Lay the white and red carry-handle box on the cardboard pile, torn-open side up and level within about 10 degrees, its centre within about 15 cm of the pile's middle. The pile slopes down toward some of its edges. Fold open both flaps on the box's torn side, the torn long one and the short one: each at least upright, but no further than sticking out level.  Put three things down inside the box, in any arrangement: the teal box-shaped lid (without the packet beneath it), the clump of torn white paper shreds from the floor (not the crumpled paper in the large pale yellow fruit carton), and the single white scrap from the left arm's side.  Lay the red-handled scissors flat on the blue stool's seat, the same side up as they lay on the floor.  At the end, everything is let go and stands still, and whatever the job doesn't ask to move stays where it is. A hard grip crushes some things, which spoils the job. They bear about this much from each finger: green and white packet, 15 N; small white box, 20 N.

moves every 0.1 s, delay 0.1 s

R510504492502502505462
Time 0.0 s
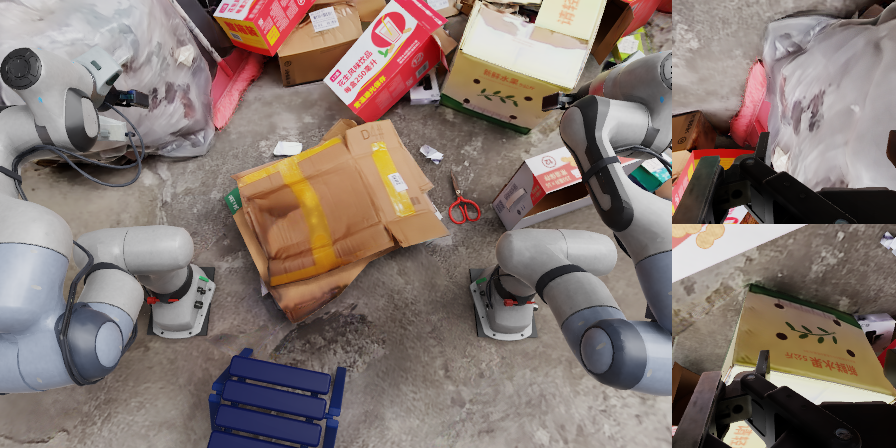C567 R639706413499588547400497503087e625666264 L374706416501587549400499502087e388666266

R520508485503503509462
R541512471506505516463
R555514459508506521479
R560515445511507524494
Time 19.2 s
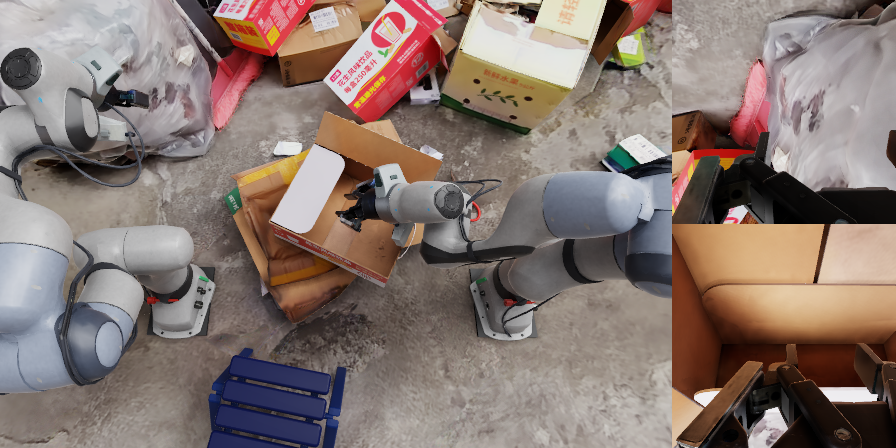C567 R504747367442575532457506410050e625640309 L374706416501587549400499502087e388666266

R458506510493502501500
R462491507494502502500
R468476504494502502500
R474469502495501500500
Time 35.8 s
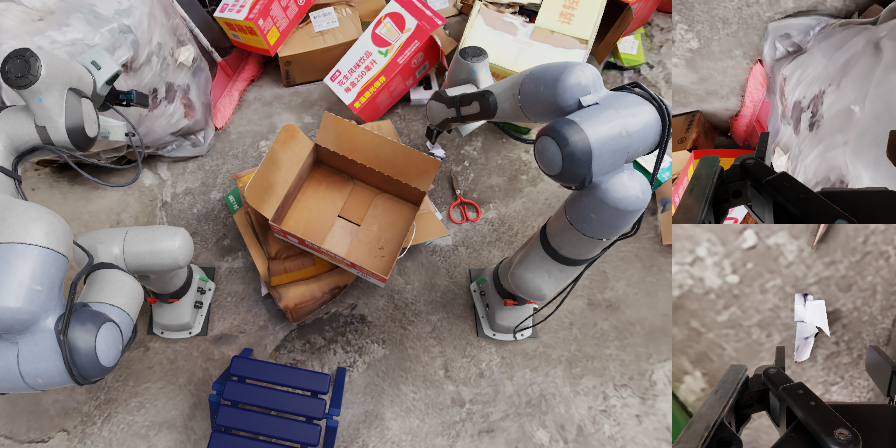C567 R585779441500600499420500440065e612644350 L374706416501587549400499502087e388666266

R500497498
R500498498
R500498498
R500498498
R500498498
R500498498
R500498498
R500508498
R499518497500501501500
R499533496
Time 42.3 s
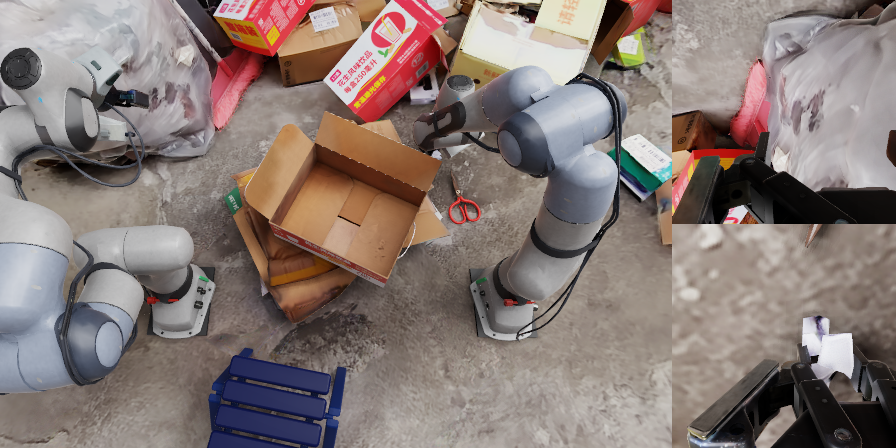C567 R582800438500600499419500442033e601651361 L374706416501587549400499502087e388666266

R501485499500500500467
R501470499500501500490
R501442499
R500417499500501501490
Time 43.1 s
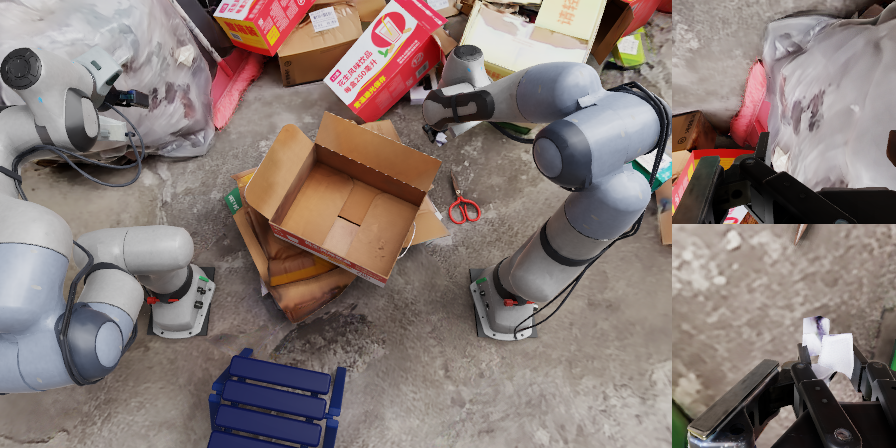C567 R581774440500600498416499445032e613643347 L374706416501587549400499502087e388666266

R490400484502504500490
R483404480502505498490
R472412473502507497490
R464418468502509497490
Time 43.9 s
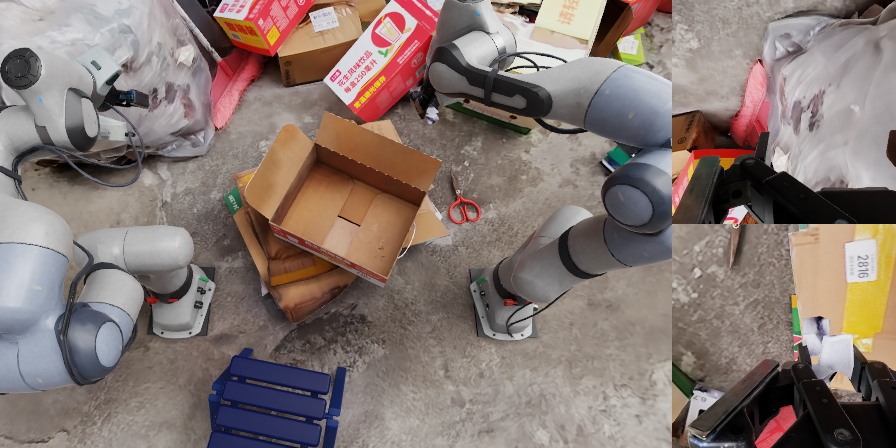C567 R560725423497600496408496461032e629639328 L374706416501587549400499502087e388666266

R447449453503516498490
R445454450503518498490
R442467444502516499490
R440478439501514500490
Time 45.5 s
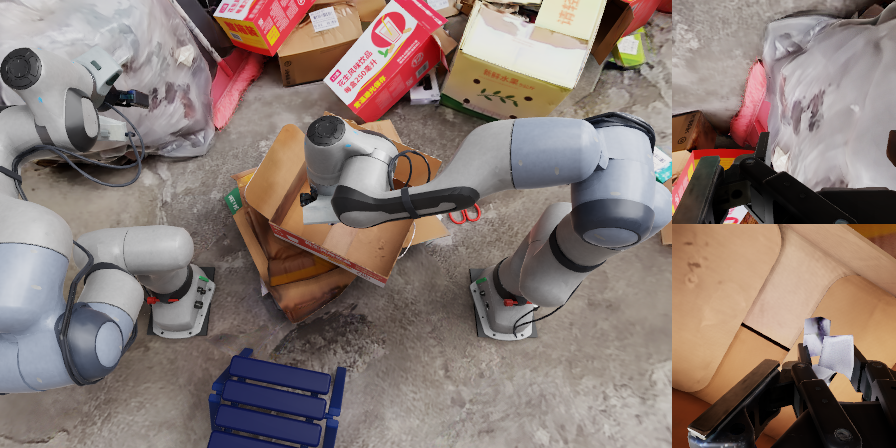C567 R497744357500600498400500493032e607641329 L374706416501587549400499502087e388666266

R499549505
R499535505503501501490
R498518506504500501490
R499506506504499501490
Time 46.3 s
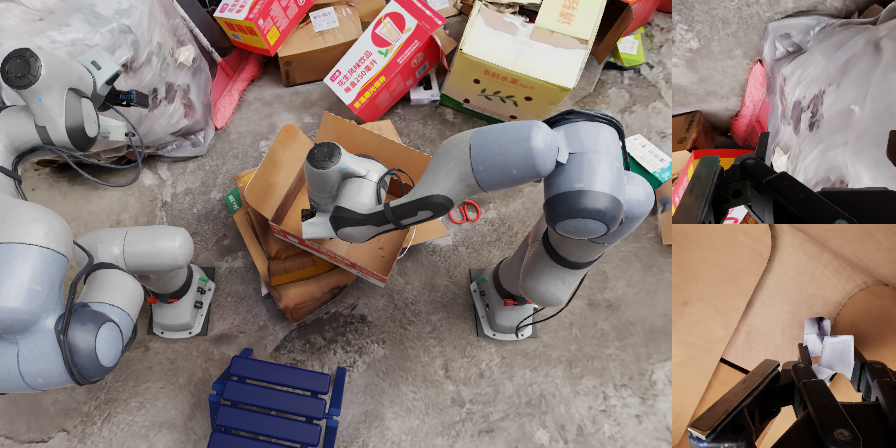C567 R496762356501600496400501496032e599643332 L374706416501587549400499502087e388666266

R499496506504499501490
R500497504
R501497503
R502497502
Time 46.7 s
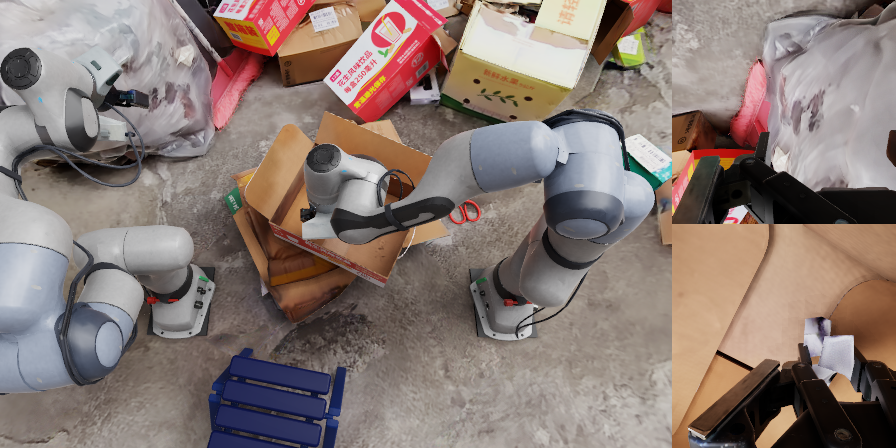C567 R495762357500600499400500495032e599643332 L374706416501587549400499502087e388666266

R502498502
R502498501
R502498500
R502499499
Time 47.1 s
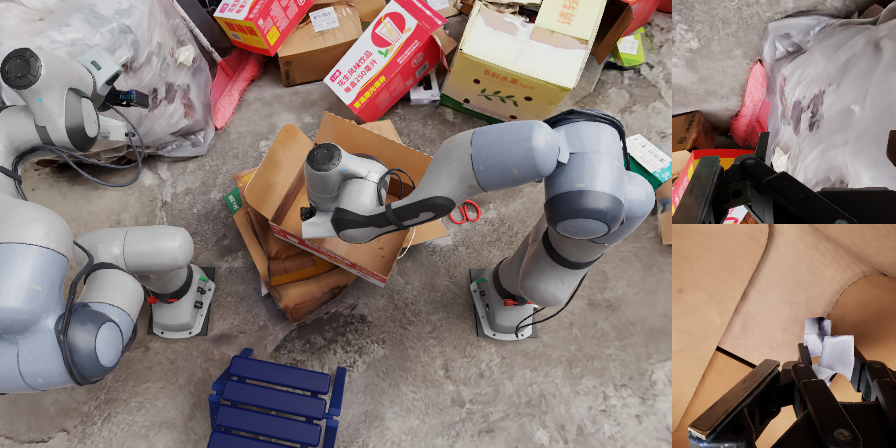C567 R495761358500600499400500495032e600643332 L374706416501587549400499502087e388666266

R503500499
R503501499
R502501499
hold
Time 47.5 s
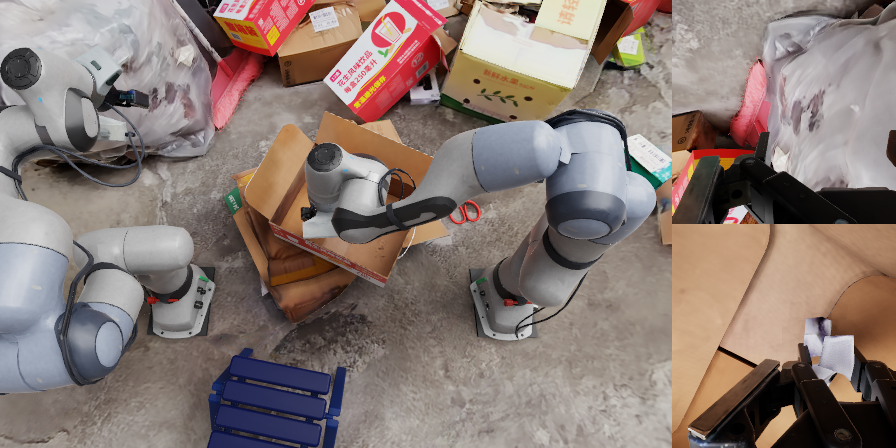C567 R496761358500600499400500495032e600643332 L374706416501587549400499502087e388666266

hold
hold
hold
R500499500500500500526
R500498500500500500526
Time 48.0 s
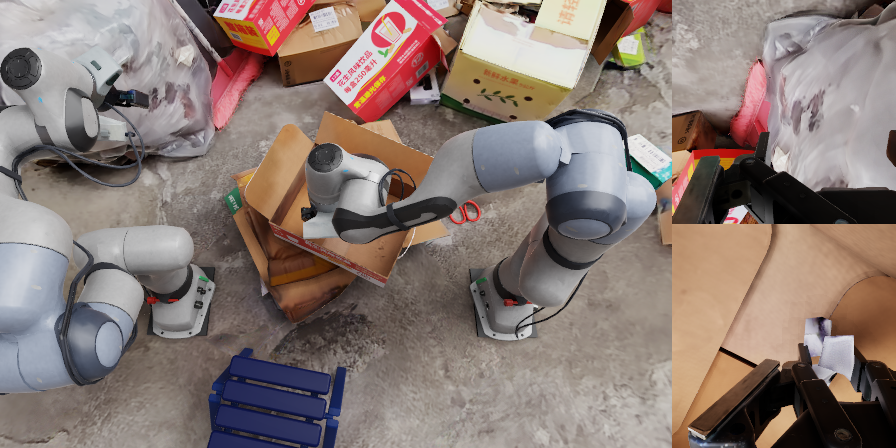C567 R496761358500600499400500495032e600643332 L374706416501587549400499502087e388666266

R500483500500500500526
R500468500500499500519
R501441500499499500507
R500418500
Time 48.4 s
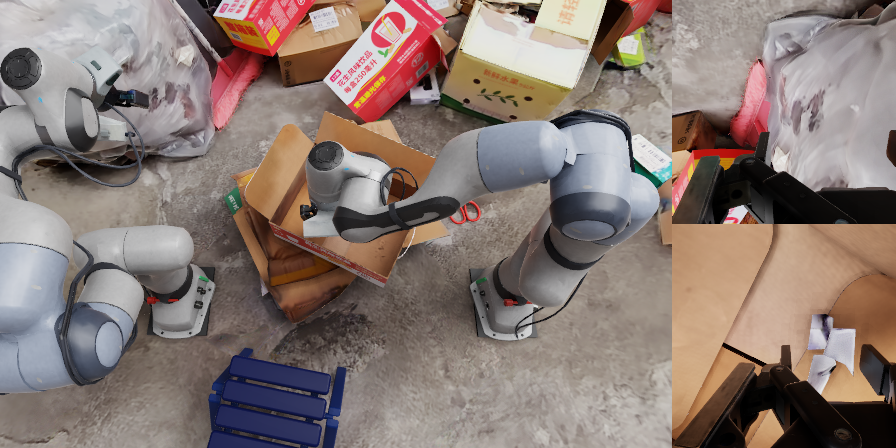C567 R496757358500600500400500495057e602642331 L374706416501587549400499502087e388666266

R510406505498497501500
R520403509497496501500
R541420518496495502530
R558436524495495502530
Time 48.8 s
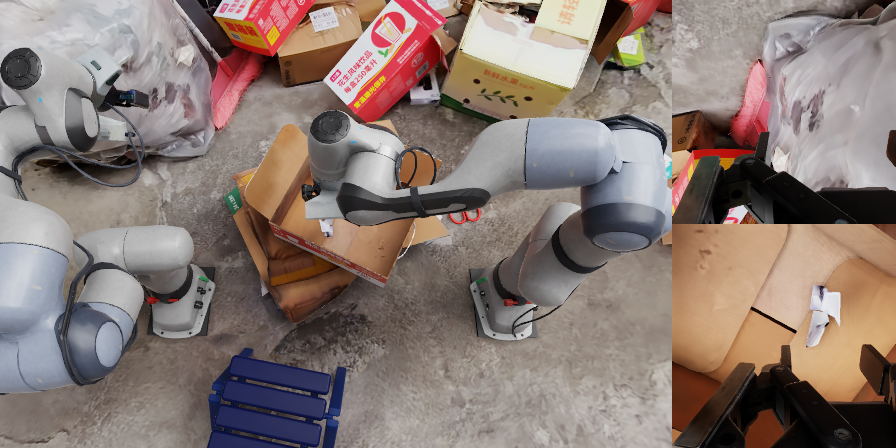C567 R501731361500600504400500494058e613640325 L374706416501587549400499502087e388666266

R572458530494494502529
R581473532494494502517
R586485531494494503505
R587491529494493504500
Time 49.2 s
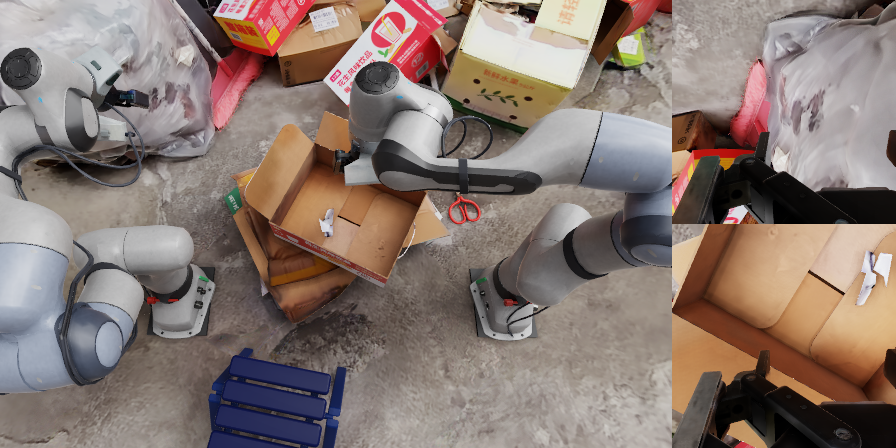C567 R522716373501600504400501491087e629639318 L374706416501587549400499502087e388666266

R588494527495493504500
R588495527495493504500
R589496527496492504500
R590496529498491504500
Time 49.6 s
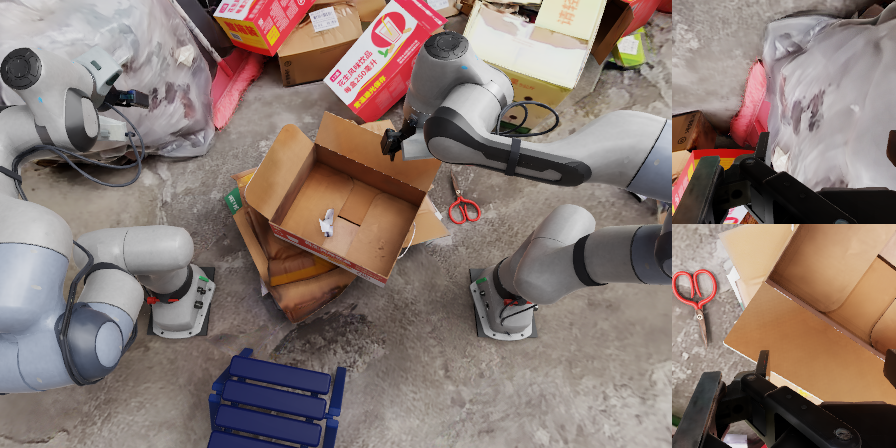C567 R549714384499600500401499488087e644643310 L374706416501587549400499502087e388666266

R591497527499491504500
R592498524499490504500
R592500520499490504500
R592502518499490504500e526524468
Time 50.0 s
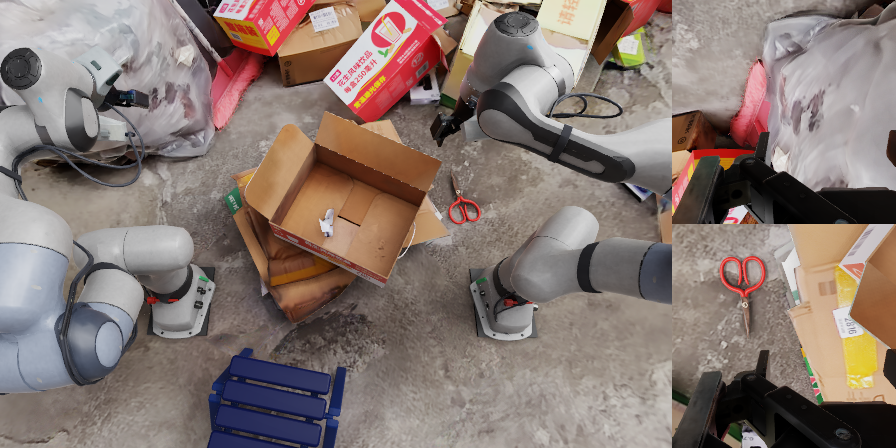C567 R578713393498600499402498482087e655648301 L374706416501587549400499502087e388666266

R592505516499490504500e522523469
R592506515499490504500
R592508514499490504500
R591509514499490505500
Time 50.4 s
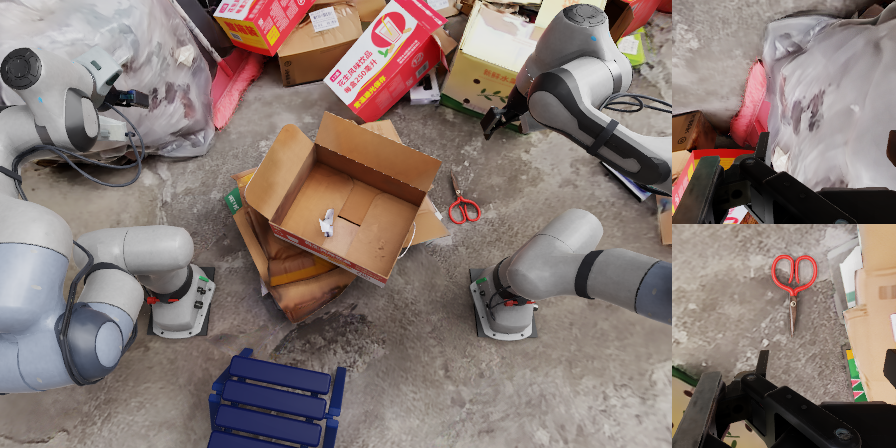C567 R607715399496600498403496476087e661655293 L374706416501587549400499502087e388666266

R590510513499490505500
R590510513499490504500
R591507514499491504500e504504498
R592504515499491503500e501498504
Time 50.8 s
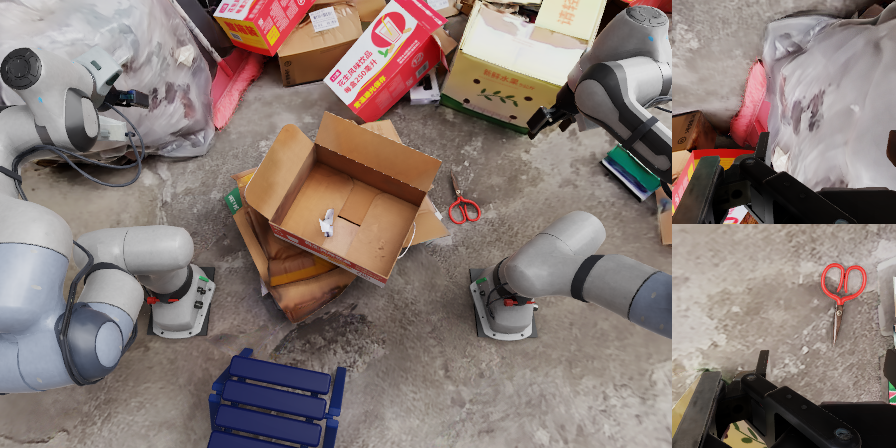C567 R636720403494600497405493469087e665659288 L374706416501587549400499502087e388666266

R594502517499492503500
R596501518499493502500
R598501520498493501500
R600501521497494500500
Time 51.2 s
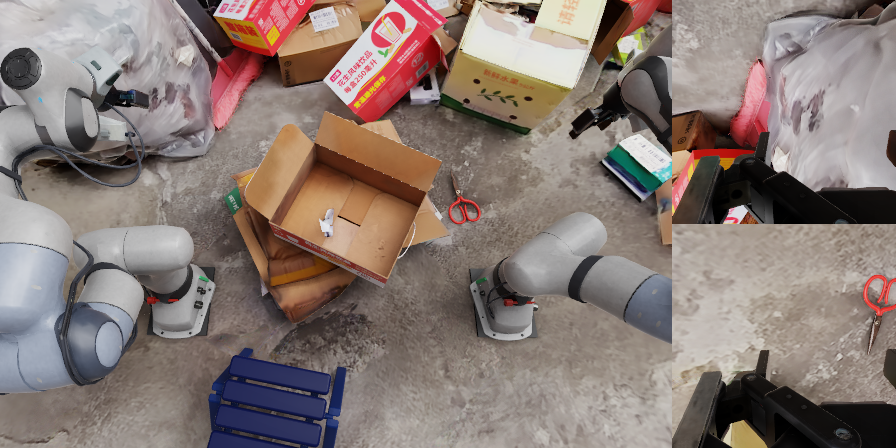C567 R664723405490599499407490464087e667661287 L374706416501587549400499502087e388666266

R600500523496494499500
R600499526496494498500
R600501527496494498500
R601503528496494497500e508482567
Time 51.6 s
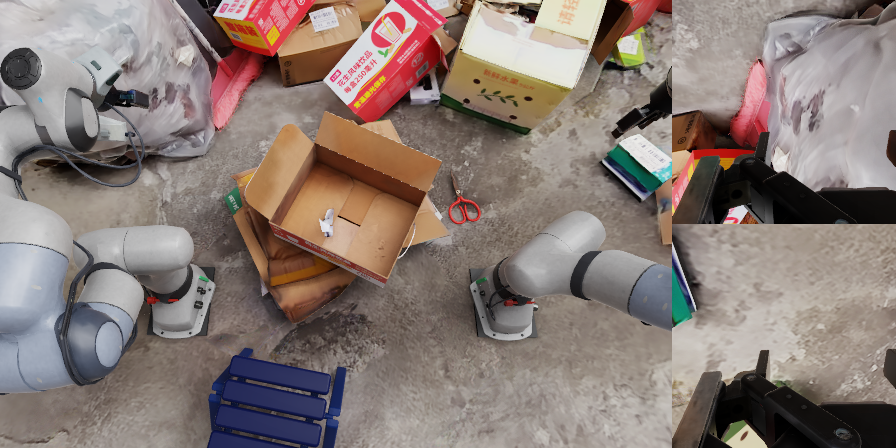C567 R693726408487599498409487461087e670660294 L374706416501587549400499502087e388666266

R600510527497494497500e513489568
R600515527497494496500
R592527527498494496500
R585538527499494496500
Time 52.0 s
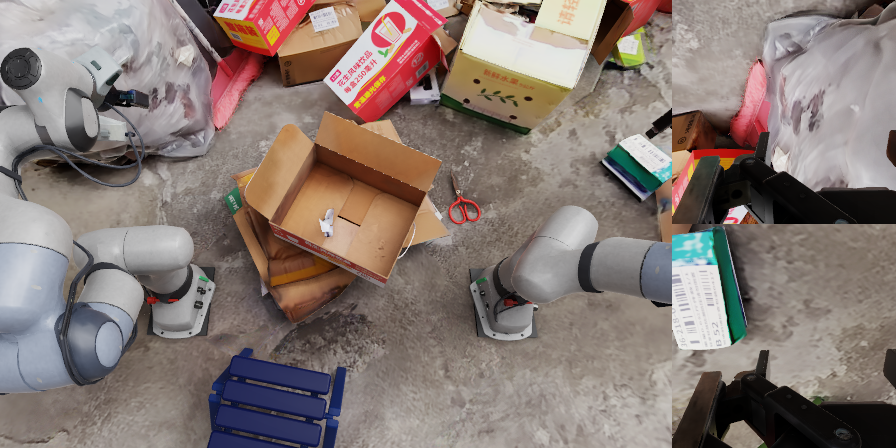C567 R720735413486599495411485458087e677660309 L374706416501587549400499502087e388666266

R566554526500495497500
R550566525501495499500
R535573525503496501500
R529575525504496502500
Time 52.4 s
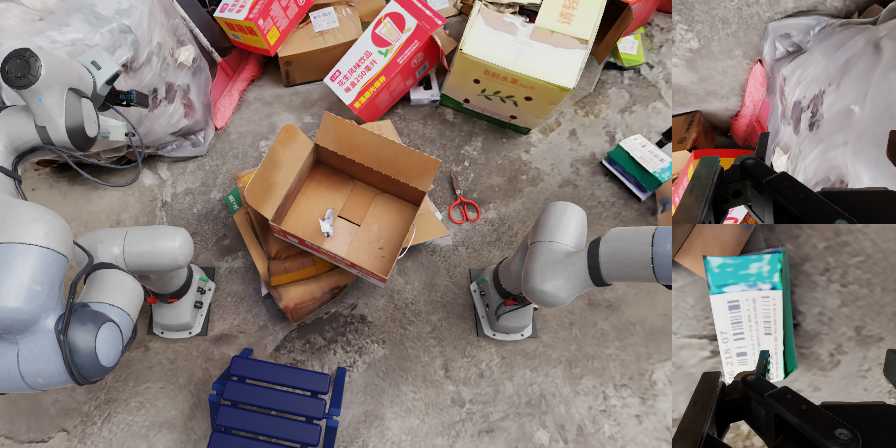C567 R738754416490599490412486455087e685666321 L374706416501587549400499502087e388666266

R524559522505497501500
R523542520504498501500
R520516516504499500500
R519498514503500498500
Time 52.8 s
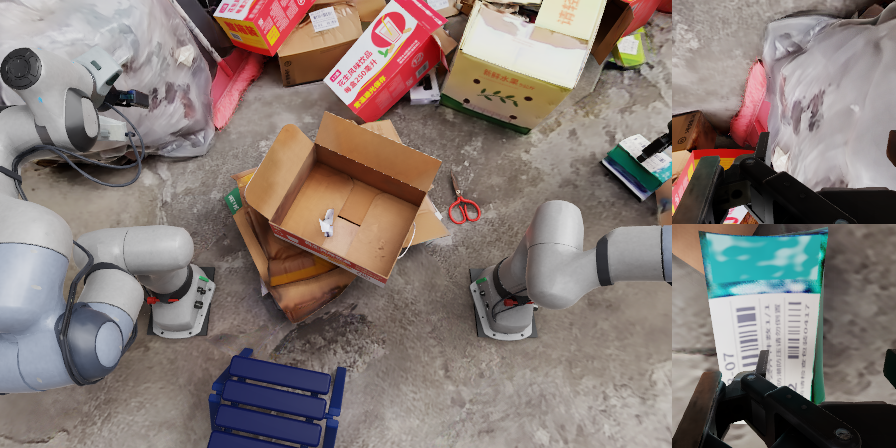C567 R741776419487599490413484453087e694677325 L374706416501587549400499502087e388666266

R519487512503500497500
R518484510503500497500e501502503
R517484509503500497500e501502503
R516485509503499497500
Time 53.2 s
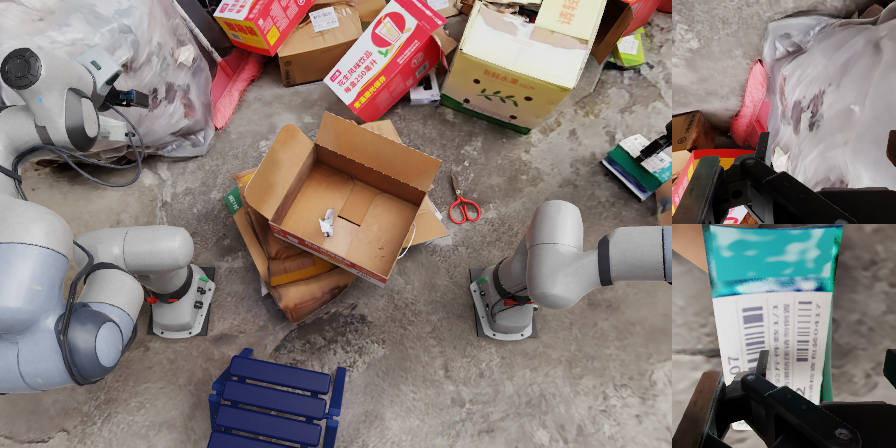C567 R742778421487599491413484453087e695679325 L374706416501587549400499502087e388666266

R513487508
R508492505
R504497503
hold
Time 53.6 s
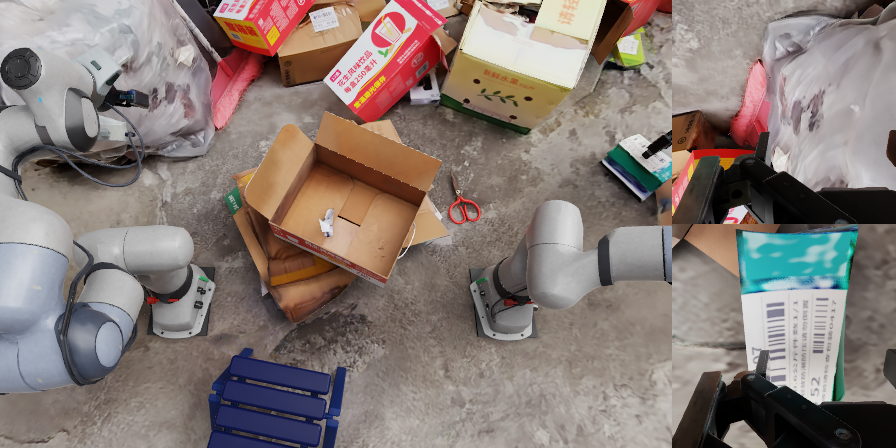C567 R746774423489599494413488453087e695679326 L374706416501587549400499502087e388666266

R498502500
R498502499
R498501499
hold
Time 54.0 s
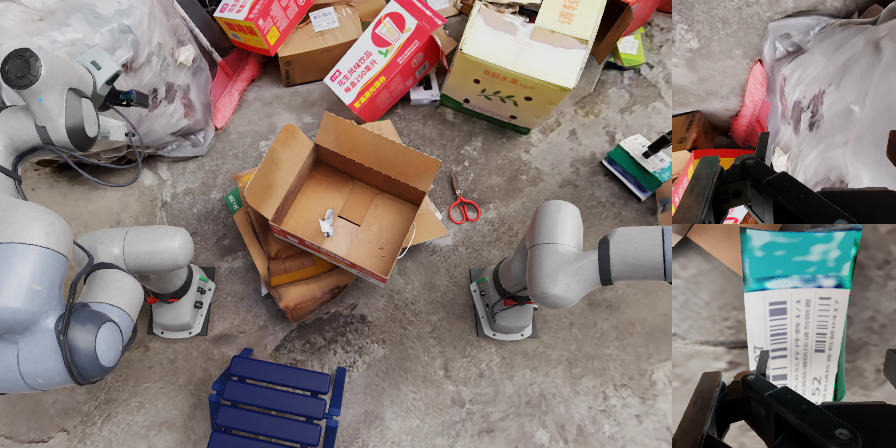C567 R746775423489599494413487452087e695680326 L374706416501587549400499502087e388666266

hold
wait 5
R506503501500500499500
R512506504501500498500
R515508505502500497500
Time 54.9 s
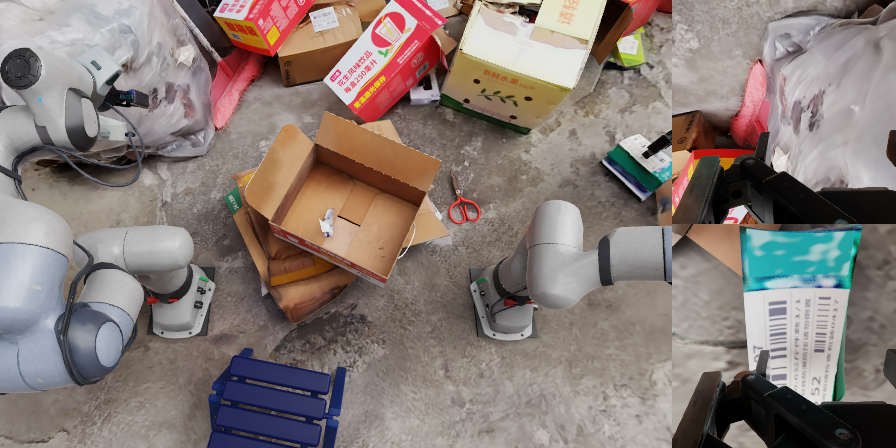C567 R746774423489599494413488452087e696680326 L374706416501587549400499502087e388666266

R516511508502500497500
R512510508502500497500
R508508507
R505505506
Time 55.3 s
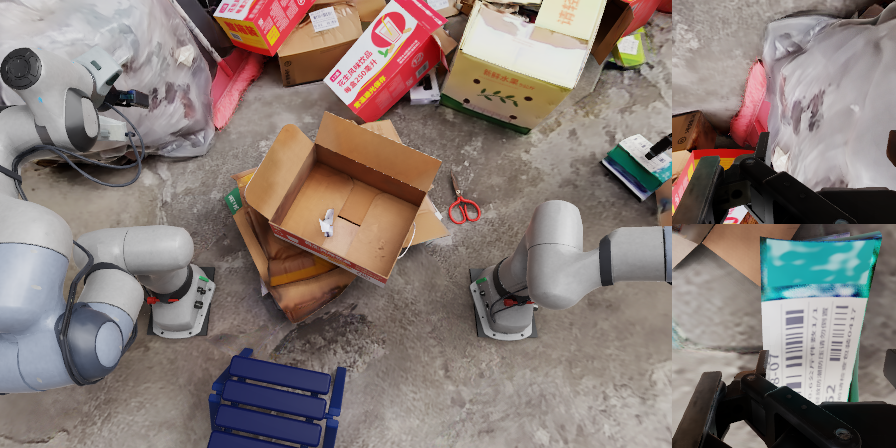C567 R750776423491599494413490452087e696682326 L374706416501587549400499502087e388666266

R504503505
R504502505
R504502504
R503502503
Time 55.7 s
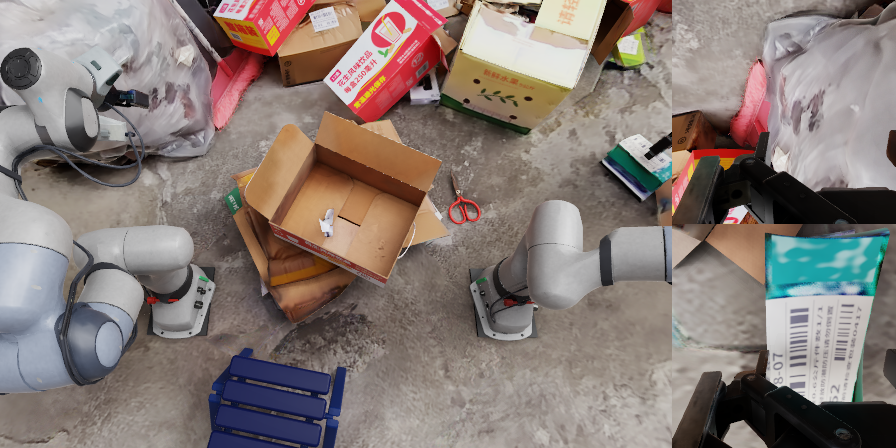C567 R750777424492600495413491451087e697682326 L374706416501587549400499502087e388666266

R502501501
hold
hold
R500498499
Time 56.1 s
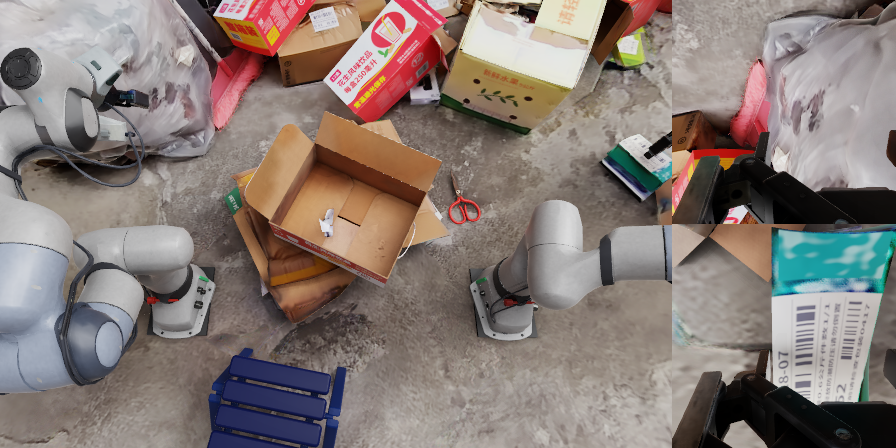C567 R751778425493600496413491451087e697682327 L374706416501587549400499502087e388666266

R500498499
R500498499
R500498498
R500498498
R500498498
R500498498
R499504498
R499510498
R498517498
R497522499
R496524499
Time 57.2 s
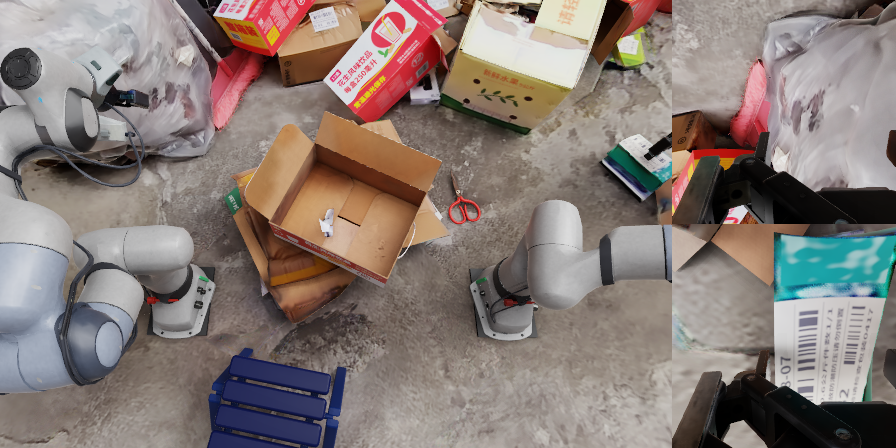C567 R751779424493600495413492452087e697683327 L374706416501587549400499502087e388666266

R495525500
R494525501
R494525502
R494520504
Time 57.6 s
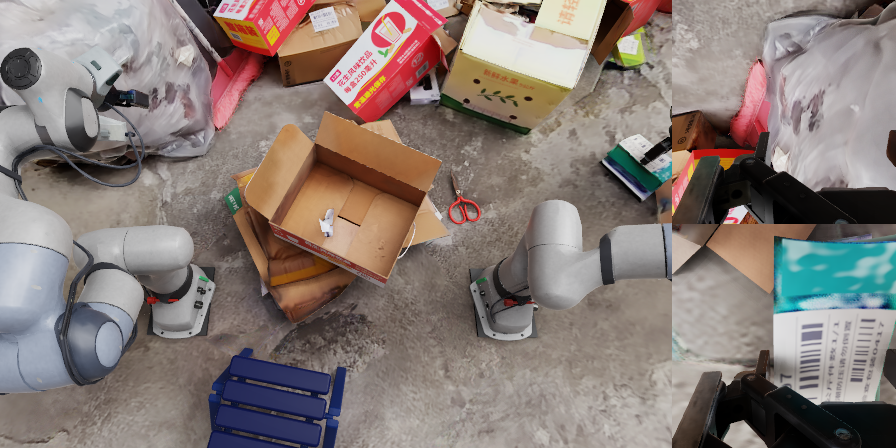C567 R752784423494600494413492451087e697683328 L374706416501587549400499502087e388666266

R494515505502502502500
R494510505502502502460
R495507505502502502460
R495506505502502502460
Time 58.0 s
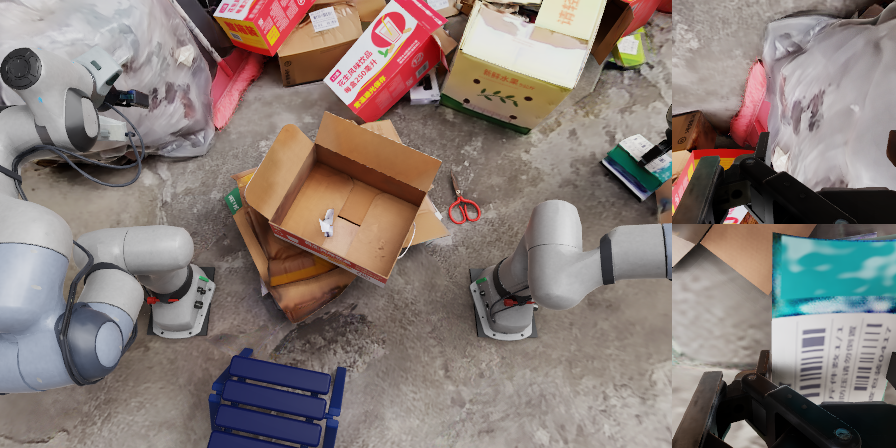C567 R751786423494600494414492450081e698684328 L374706416501587549400499502087e388666266

R496508504502502502460
R496508504502502502460
R496508504502502502460
R496508504502502502490
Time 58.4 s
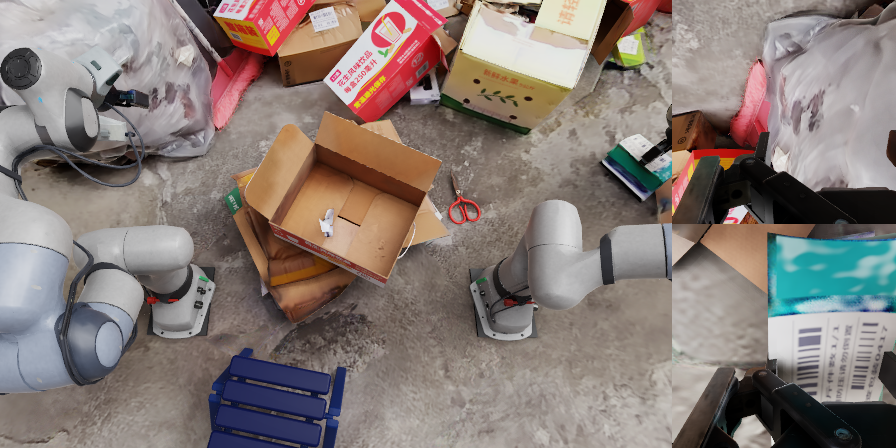C567 R751786423494600494414492450076e698684328 L374706416501587549400499502087e388666266

R496507504502502502490
R496507504502502502490
R496507504
R496506504
R496506504
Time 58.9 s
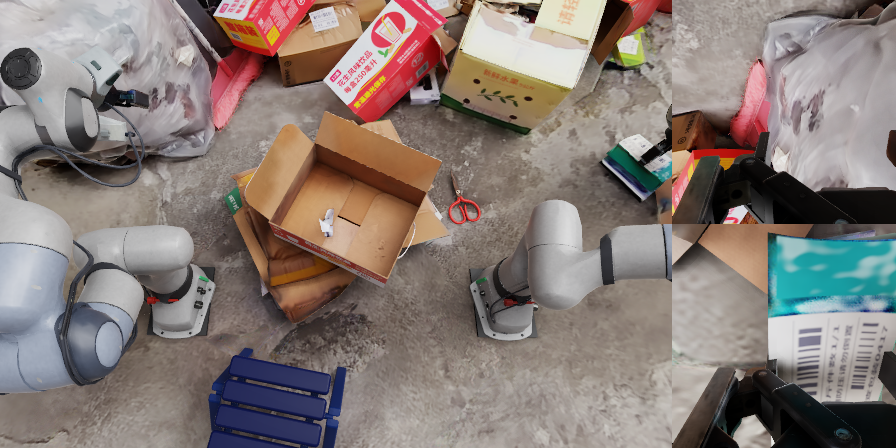C567 R751787423494600494413492451076e698685328 L374706416501587549400499502087e388666266

R496506504
R497506504
R497506504
R497506503
R497506503
R497506503
R497506503
R497506503
R496492503501503501490
R494478502501505501490
R487456499501509501490
R480435495501511502490
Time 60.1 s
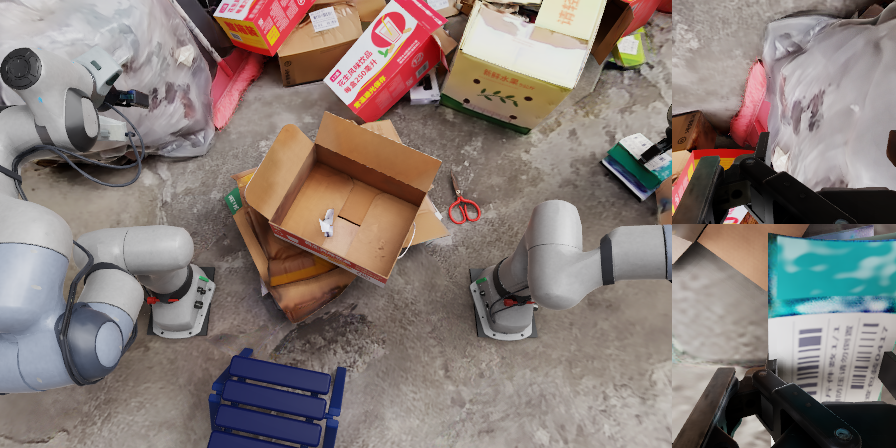C567 R751785424494600496412492454076e697684327 L374706416501587549400499502087e388666266

R460426485500512502490
R442425476498511502490
R425433468496509501490
R414444462494508500490
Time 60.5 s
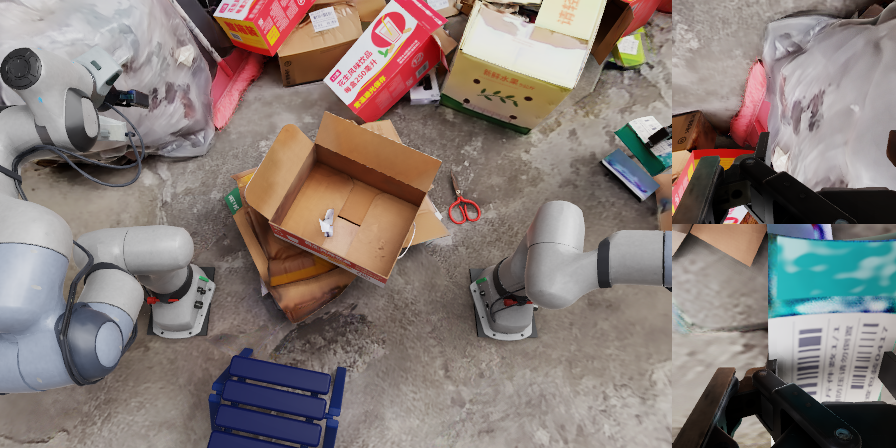C567 R743766426491600503407493464076e693677320 L374706416501587549400499502087e388666266

R409455459493508500490e443441461
R407464459493508500490e442448462
R407471460493507500490
R407476461494507501490
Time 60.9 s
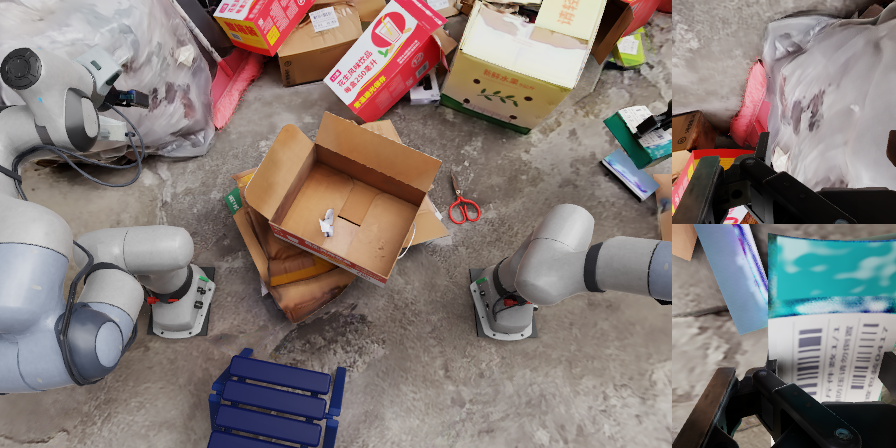C567 R720748421492600504404494471076e681664308 L374706416501587549400499502087e388666266

R407479463494507502490
R407482463493507503490
R406483465493507503490
R405483467494506504490
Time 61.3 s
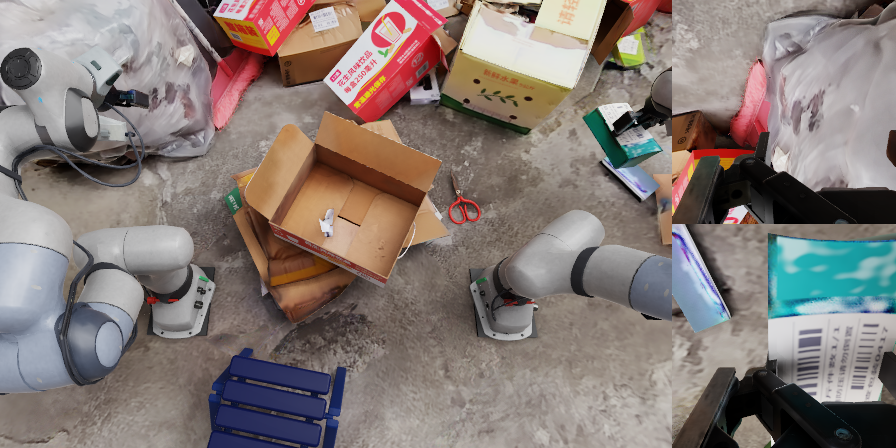C567 R696736414495600503403496478076e669658296 L374706416501587549400499502087e388666266

R403482468496506505490
R402482467497506507490
R401483465497506507490
R401485464497506507490
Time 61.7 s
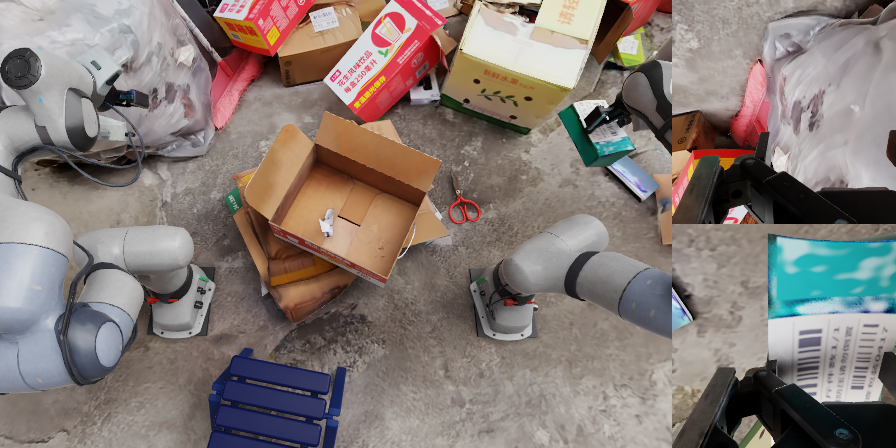C567 R671726409497600503401497485076e661657288 L374706416501587549400499502087e388666266

R402488464496506507490e490511474
R402490464495506507490e490508480
R405492463495507506490
R407493463494507505490
